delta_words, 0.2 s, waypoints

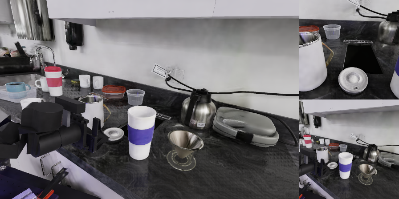R -156 308 436, 47 17 86, 88 -2 -48, 74. Camera 348, 3 34 94, 100 -8 0

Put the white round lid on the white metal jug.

R right 13 down 7 away 16 cw 1 tipleft 1
